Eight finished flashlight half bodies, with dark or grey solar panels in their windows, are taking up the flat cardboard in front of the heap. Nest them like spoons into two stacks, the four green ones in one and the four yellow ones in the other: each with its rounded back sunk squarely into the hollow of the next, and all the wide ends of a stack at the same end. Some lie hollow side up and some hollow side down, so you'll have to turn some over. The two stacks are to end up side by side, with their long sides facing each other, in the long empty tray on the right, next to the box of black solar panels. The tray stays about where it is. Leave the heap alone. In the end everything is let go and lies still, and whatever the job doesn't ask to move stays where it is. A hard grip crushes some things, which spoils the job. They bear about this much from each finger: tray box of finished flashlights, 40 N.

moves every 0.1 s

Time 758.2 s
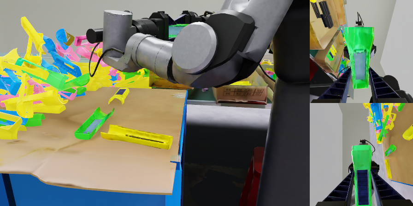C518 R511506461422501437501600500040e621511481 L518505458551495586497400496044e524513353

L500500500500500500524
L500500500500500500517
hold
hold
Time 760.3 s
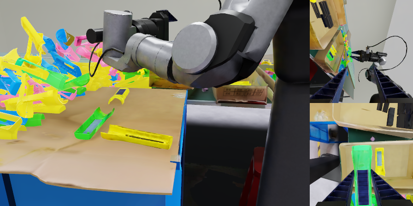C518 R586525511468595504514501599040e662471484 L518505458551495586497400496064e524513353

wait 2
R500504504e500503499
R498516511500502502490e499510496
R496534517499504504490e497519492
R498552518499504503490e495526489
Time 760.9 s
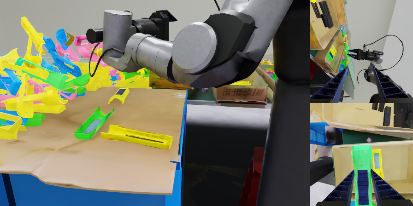C518 R586535517466594506517500599040e662476482 L518505458551495586497400496064e524513353

R501565513e492529489
R503572505498500499490e490530488
R504570496498498497490e489527489
R503558490499497497490e491522491
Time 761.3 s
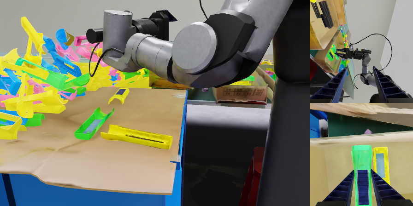C518 R587562519468594506516499599040e658486477 L518505458551495586497400496064e524513353

R502537491499497498490e494513493
R501515495e497506497
R499503499
hold
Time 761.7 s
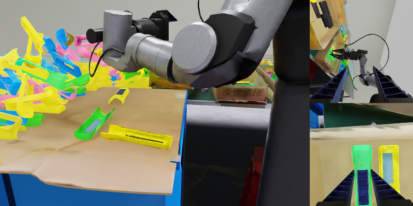C518 R587568518469595505514500599040e657489476 L518505458551495586497400496064e524513353

hold
hold
R500501499500500500516
R500500500500500500516
R500500500500500500512
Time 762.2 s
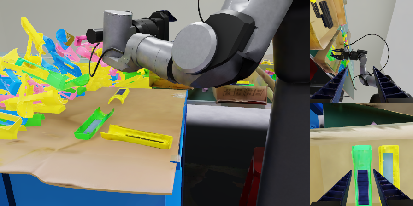C518 R587568518469595505514500599054e657489476 L518505458551495586497400496064e524513353

hold
hold
hold
R500484503500501501500e503494503
R499449505e508480510
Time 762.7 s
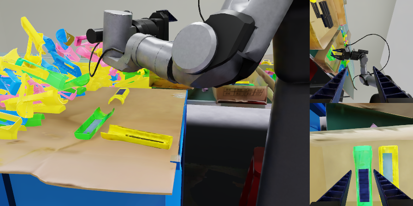C518 R587563517468595503515501599055e658487477 L518505458551495586497400496064e524513353

R500425504e511470516
R500437500502499499500e508474513
R502472499e504487506
R501494500
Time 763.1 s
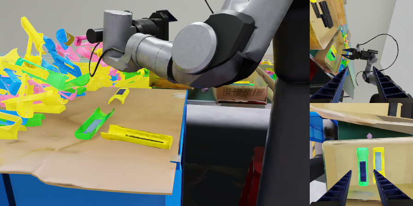C518 R587544517469595504514500599055e660479481 L518505458551495586497400496064e524513353

hold
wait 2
L501506503499501504500e495497502
L501523513496503517500e484490506
L497544522492506533500e469480512
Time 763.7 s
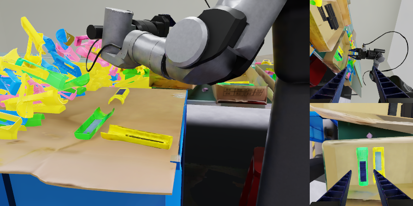C518 R587544517469595504515500599055e660479481 L518513462553508584515401500064e519510354

L485560523489509547500e459469516
L462569516488511558500e456460518
L435565505488514563500e458453518
L413549494487515563500e463450517
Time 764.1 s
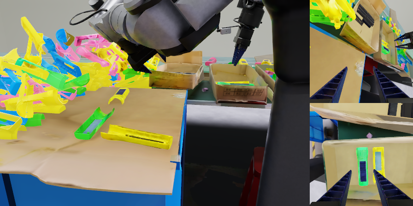C518 R587544517469595504515500599055e660479481 L498539466536562570585447503064e503495361

L403528486487514557500e470452513
L413509485489512545500e479461510
L442500489493507528500e488475506
L476498495497503511500e495490502
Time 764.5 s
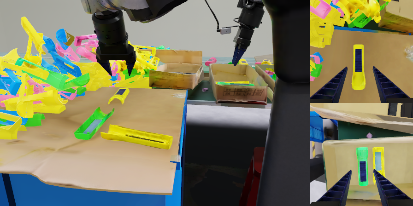C518 R587544517469595504515500599055e660479481 L469543462505581558600499493064e495481364

L495500498
hold
hold
hold
L501513501500500499500e502503503
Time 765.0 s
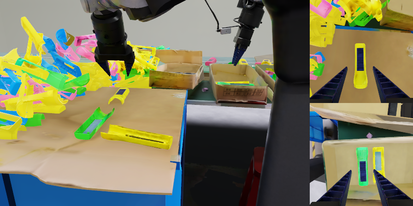C518 R587544517469595504515500599055e660479481 L468544461504582557600500493064e495481365

L501540502e507509510
L501562499e511515514
L499556494e510513512
L497527494e505506505
